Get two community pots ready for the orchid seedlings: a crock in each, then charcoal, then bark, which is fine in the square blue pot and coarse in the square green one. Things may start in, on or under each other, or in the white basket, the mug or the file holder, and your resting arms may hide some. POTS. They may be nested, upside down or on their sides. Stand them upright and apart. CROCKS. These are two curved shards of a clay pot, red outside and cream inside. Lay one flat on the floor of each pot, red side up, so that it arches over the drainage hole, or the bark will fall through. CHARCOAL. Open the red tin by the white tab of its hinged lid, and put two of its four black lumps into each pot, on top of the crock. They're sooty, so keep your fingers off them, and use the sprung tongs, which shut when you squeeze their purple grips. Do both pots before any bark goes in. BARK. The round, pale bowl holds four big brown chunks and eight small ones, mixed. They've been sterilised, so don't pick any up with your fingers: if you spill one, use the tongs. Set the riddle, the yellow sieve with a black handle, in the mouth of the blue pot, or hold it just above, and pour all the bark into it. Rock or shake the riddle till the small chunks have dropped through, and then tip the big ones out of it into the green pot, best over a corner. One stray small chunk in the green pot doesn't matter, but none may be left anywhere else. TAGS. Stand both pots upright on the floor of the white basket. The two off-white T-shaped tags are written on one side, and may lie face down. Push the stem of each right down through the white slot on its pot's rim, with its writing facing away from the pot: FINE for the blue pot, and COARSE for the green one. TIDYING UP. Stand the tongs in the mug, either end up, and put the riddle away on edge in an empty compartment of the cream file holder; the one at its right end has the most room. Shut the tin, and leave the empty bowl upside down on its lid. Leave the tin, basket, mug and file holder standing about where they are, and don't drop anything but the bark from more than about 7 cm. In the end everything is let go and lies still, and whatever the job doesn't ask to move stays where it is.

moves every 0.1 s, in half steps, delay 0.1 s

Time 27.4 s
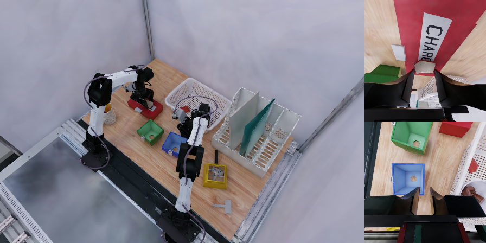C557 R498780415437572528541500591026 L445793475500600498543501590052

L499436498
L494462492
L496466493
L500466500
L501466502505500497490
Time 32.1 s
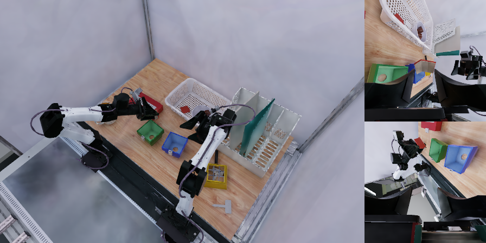C557 R501737393429549551541587473071 L464761433590531530539412473052

R481468494465532541500 L532432444552542455490
R476474504468532539500 L531438443551542458490
R471480515470532537500 L527442440550542459490
R455492530479524529500 L525442437551542458490
R441502545487516521500 L523442434550540456490
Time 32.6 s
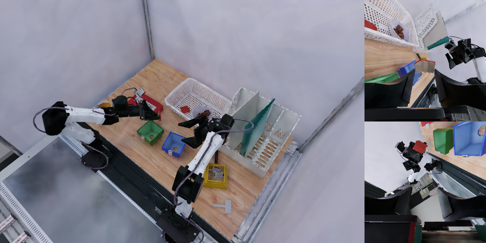C557 R497735390428544554514585448072 L469754425599509513514416448052

R456500542495510511500 L522442429550540456490
R480496535499508506500 L519442429550540456490
R505490525503510501500 L518440427550538456490
R511494517502508499500 L515440429547536459490
R510496510502506499500 L512440439542530462490
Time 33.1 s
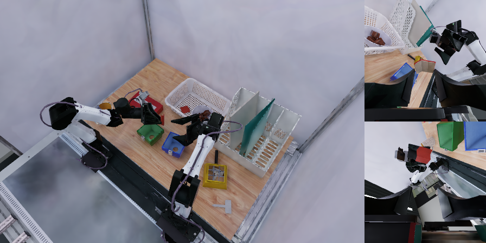C557 R489735395427541554506583444072 L474750415599492492488428431052

R507496507501506497500 L510438447536524464490
R506498505 L511436459531518467490
R505498504 L511440463527516469490
R506502501 L509446467524514472490
R506504501 L509454470521512474490
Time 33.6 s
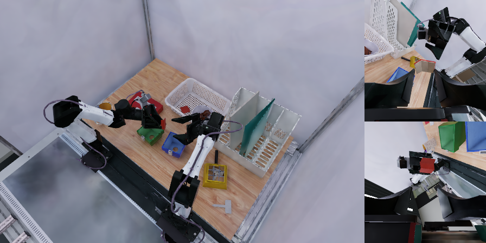C557 R489734396428541556504583445072 L476746408596484478473439425052

R503504501 L509456470520512477490
R503504501 L508456473519512478490
L508454473518510476490
L507460478516508477490
L505466482514506481490
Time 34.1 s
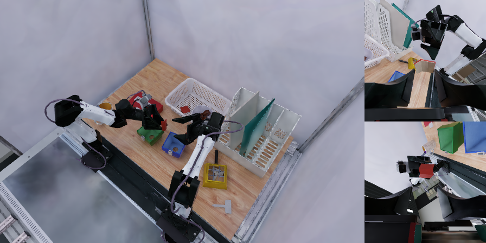C557 R490735396429542556505583444072 L477743404594481472467445424052

L504468488512504482490
L502466489512504482490
L502468489510504483490
L502468489510504483490
L502470492509504484490
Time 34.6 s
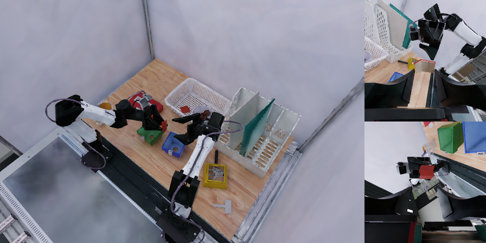C557 R490735396429542556505583444072 L478742403593480471465447423052

L501478494507502488490
L499488498504500492490
L499494498
hold
hold
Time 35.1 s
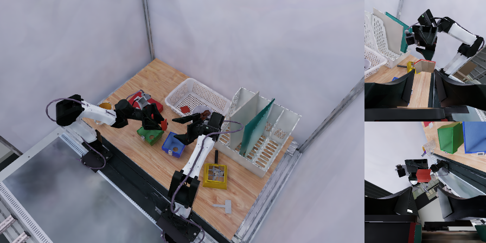C557 R490735396429542556505583445072 L478739402591475468460453421052

L501504502
L501504502
L501504502
L501504502
L501504502
L501504502
L501504502
R486502507 L501504502
R473506514502500499500 L501504502
R463510520 L501504502
R455512523504500495500 L501504502
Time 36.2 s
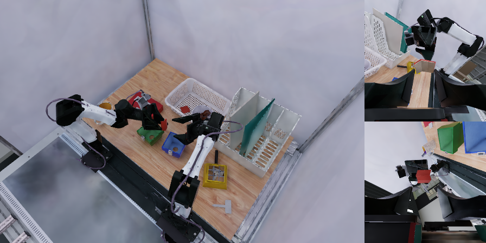C557 R489736397429542556505583444072 L478738402591475468460453421052

R466502518507502496500 L501504502
R472498519507504496500 L501504502
R478498517507504496500
R476502519505502497500
R477502516505502497500
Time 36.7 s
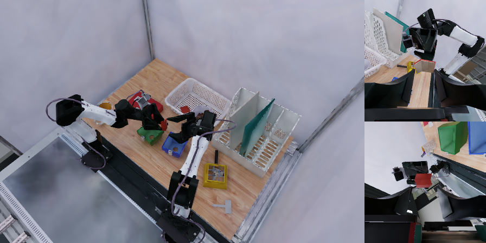C557 R483737399429543556506583444072 L478739402591475468460453421052

R480504513
R480504513
R480502513
R477500513506502498500
R481498511506502498500
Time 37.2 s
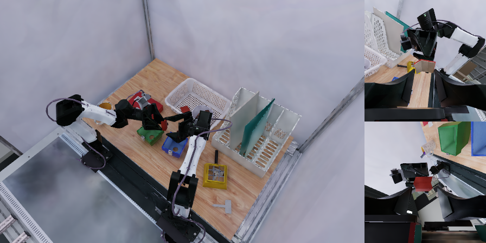C557 R480739401429543556506583444072 L478739402592476468460453421052

R486498507
R492494506506502498500
R493494504506502498500
R492494503
R493494500
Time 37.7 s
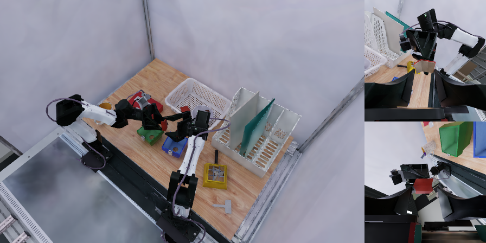C557 R479740402429543556506583444072 L478739402592476468460453421052

R496494501
hold
hold
hold
hold
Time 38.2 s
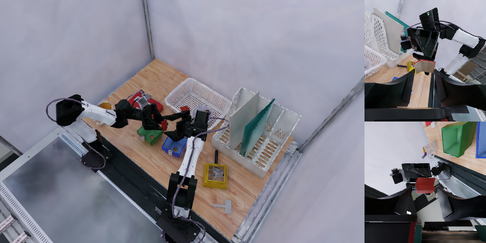C557 R478738403430542558506584446072 L478739402592476468460453421052

hold
R500502500498500501460
R500502500498500501460
R500502500498500501460
R498498501498500501460 L498504497
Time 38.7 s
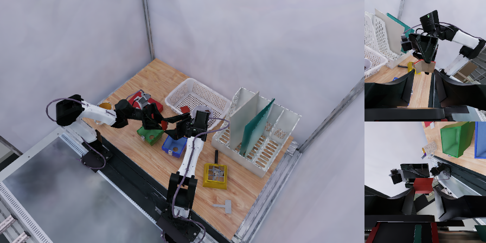C557 R478739402430542558506584446052 L478738403592475470461453421052

R498498501500500500460 L498504497
R498498501500498500460 L498504497
L498504497499502503519
L498504497498502501519
L498504497498502501519
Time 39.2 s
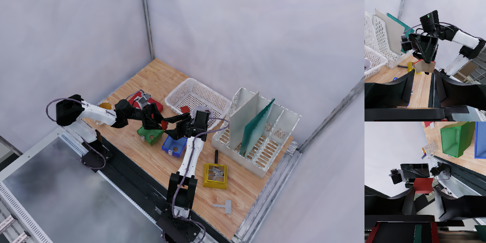C557 R478739402430542558506584446052 L478739403592475470461452421060

hold
hold
hold
hold
L480506506
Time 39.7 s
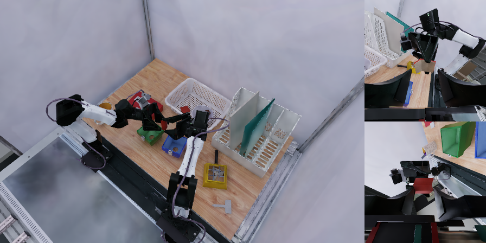C557 R478739403430542558506584446052 L478739403592475469461452422070

L466510511
L459512514
L458496516504500495500
L462484511505500489500
L465484509505500489500
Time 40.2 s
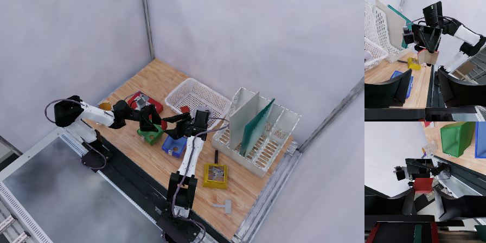C557 R478739403430543557506584445052 L473743404593478469462449423070

L470488506504500492500
L473488506503500493500
L473486506503500493500
L474490508503498493500
L476492507503498493500
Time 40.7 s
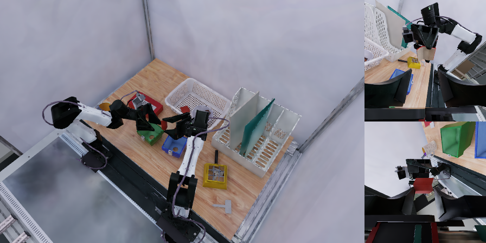C557 R478739403430543557507584446052 L469744405592478468461450423070

L482490505503498493500
L486486505503498493500
L491484504503498493500
L491486504503498493500
L492486506504498495500
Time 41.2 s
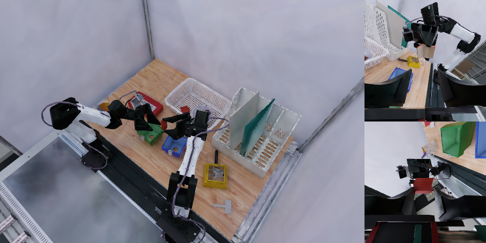C557 R478739403430542557507584446052 L467744405592478467460450423070

L492488506504498495500
L493488504504498495500
L497494502
hold
hold
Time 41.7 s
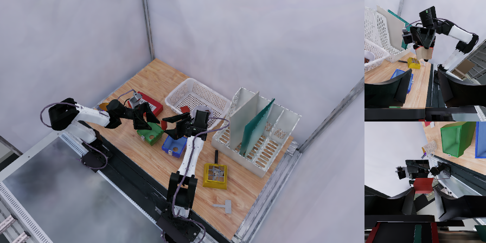C557 R478739403430542557507584446052 L466742406591476468460452422070

hold
R506522501498498489490 L512510521502498506500
R509544503496494476490 L521520541505496514500
R514560503495492465490 L534528564509494523500
R516572502491490455490 L546528578511494531500
R514562495492494460490 L542518561511496527500
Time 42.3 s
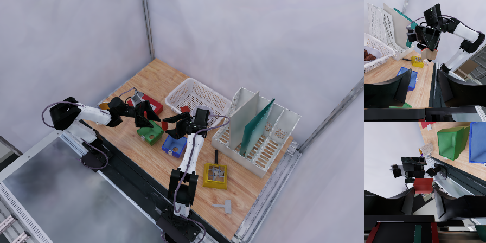C557 R479743404431548554515583446052 L468745412594481470465451420070

R515560494492492457490 L540526562511496534500
R519562492490492453490 L539538565510496539500
R518552495492494460490 L535534559509496535500
R521556495490494456490 L537540565510494539500
R523558494489494452490 L535548566510494544500
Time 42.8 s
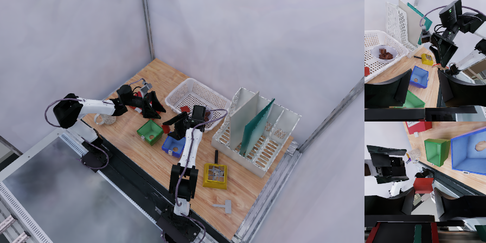C557 R480751404440563549537576446052 L475747425597498475477453415070

R521548495491496458490 L530538555509496538500
R521552495491494455490 L529538560511494541500
R524554493489494452490 L527546564513492547500
R525546495491496458490 L525538558511492541500
R525548495491494455490 L523544566513488544500
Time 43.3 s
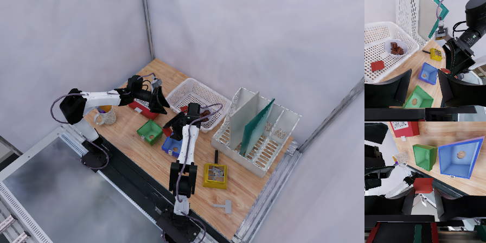C557 R481757404453577543556564447052 L482751436596520479489456411070

R530552494491494451490 L519554567512488550500
R528542495491496458490 L517544554511490541500
R529546497491494455490 L519546560513490544500
R533550495491494451490 L514554560514488549500
R530542494492496457490 L515538550511492538500
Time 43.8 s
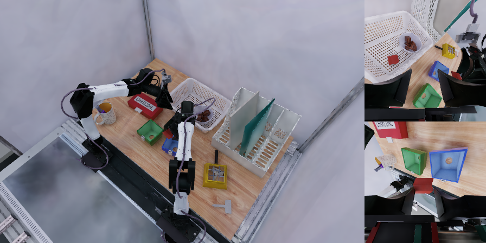C557 R482764405467586538571549450052 L487757448590542487505461408070

R531546496492496452490 L514546553514490541500
R535548498492494450490 L510554551514490549500
R539556500492494442490 L522556565517488554500
R540564499490492439490 L525564565518488558500
R544572501492492438490 L517580554517490561500
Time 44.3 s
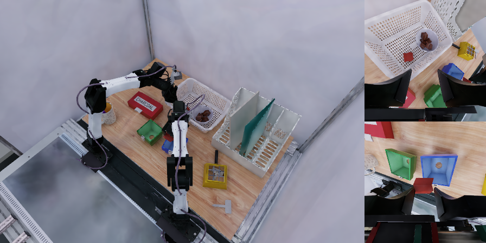C557 R483772405486593533584529454052 L493763462579562500521473406070

R550578502493492437490 L511586548517490564500
R548562503497496449490 L498566526512492550500
R543544500497500463490 L495566518511492548500
R539522500500504476490 L491562511510494544500
R533512499502506482490 L504554517513494540500
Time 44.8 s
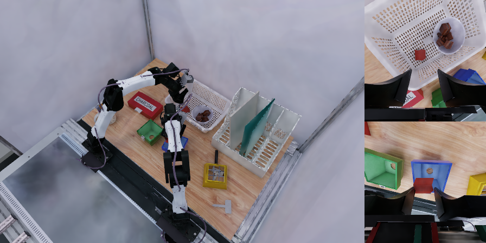C557 R485781405505595529592507460052 L497776472558581510533488406070

R528512495502506484490 L499548506508498533500
R527512494500506486490 L491546494505498528500
R523510491499504488490 L488538489502500521500
R518500498502504492490 L496528491503502515500
R510498500 L503528493502502511500
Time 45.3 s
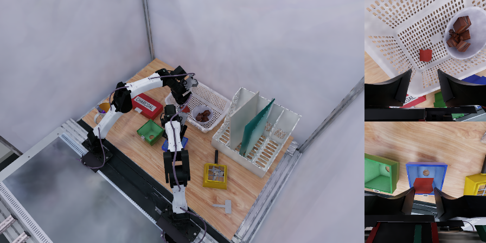C557 R488783405511595529591501459052 L498784475546587515537497407070

R504494499 L506532491502504511500
R500494500 L507530488501504509500
R499494498 L509524489503504508500
R499494498 L510522490503504505500
R499494498 L512522492503504505500
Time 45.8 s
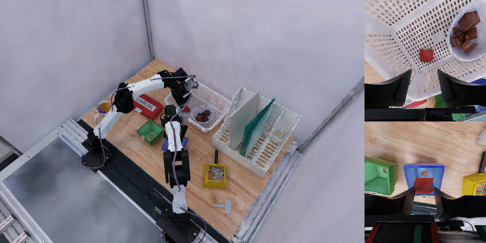C557 R489784405514595529591499459052 L498788476544589516538498407070

R497494499 L512520492503504505500
R497494499 L509520492502504506500
R497496499 L508518490502504506500
L508512490
L509504489
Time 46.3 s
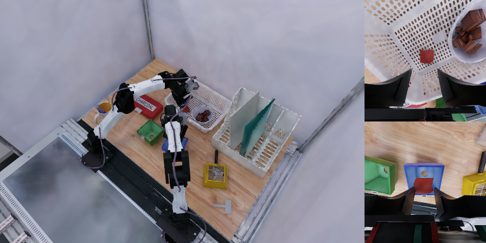C557 R489783405514594530591500459052 L498791476543589516538498407070

L509502489
L508502490
L503502493
hold
L494500502
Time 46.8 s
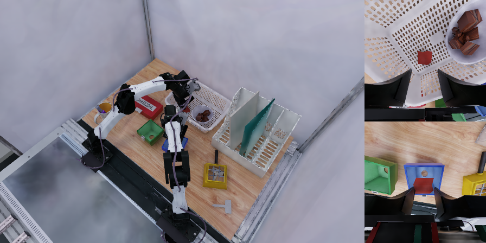C557 R489783405514594530591500459052 L500791474543589516536500407070

L494500502
L496500501
L497502502
L497502502
hold
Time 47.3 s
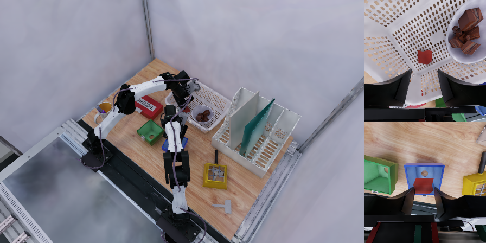C557 R489783405513594530591500459052 L500791474542589516536500407070

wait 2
R500520500 L507514503
R502538499497502499490 L513530505
R502558499 L519544506
R502564503500504500490 L524550510501502497500
R501552509 L524532510503502493500
R499548513 L525522512504502492500
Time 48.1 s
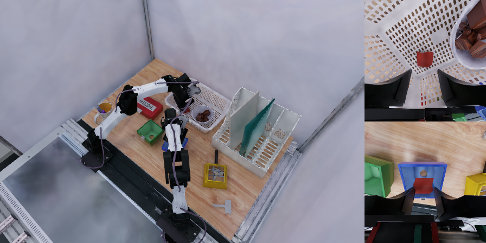C557 R489789403513595528591500458052 L500799474539591514536500407070

R498546516 L525514512504500492500
R501550512 L521520510503500493500
R501552509 L520524508503500493500
R500548507 L519520506503500493500
R500546507 L517516508503500493500
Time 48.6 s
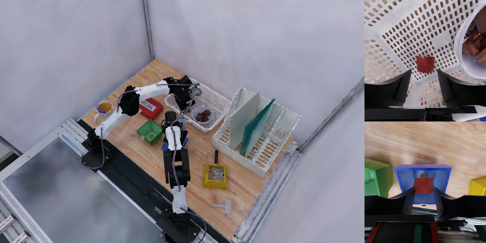C557 R489794404513594530591501458052 L502802476540590515535500407070

R501544504 L513522505
R502544503 L511530502
R502544503 L510532500
R502538503 L508526502
R501532502 L507518500
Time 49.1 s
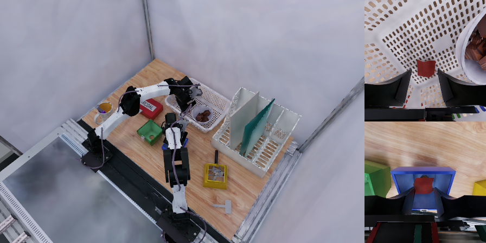C557 R489797404513594531590501457052 L504805477541590516535500407070

R501528502 L506514498
R502526499 L506512498
R502526499 L504512499
R502526499 L503512498
R502524499 L501512497
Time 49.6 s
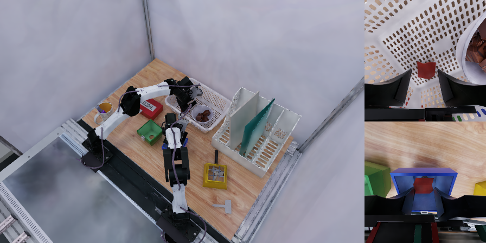C557 R489799405513594531590501457052 L504805477542589517535501407070

R502516499 L499508496
R502506499 L501504497
hold
hold
hold
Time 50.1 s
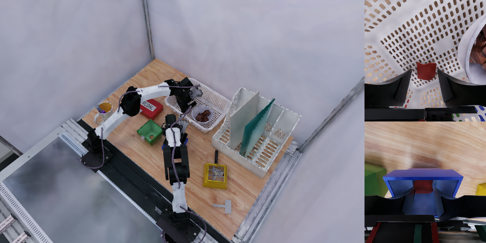C557 R489802404513595529590500457052 L504807477542589516535500407070

hold
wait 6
R501496502500500500514 L501500497500500500460
R501496502502500499508 L501500497500500500460
R501496502500500500507 L501500497500500500460
R501498502 L501500497500500500460
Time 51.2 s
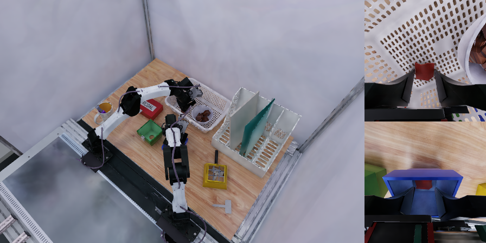C557 R489802404513595529590500457056 L504807477542589516535500406052

L499500498500500500460
L501500497500500500460
R500480500 L496486498
R500462500 L492470496
R500440500 L486450493
R501420502 L482430491
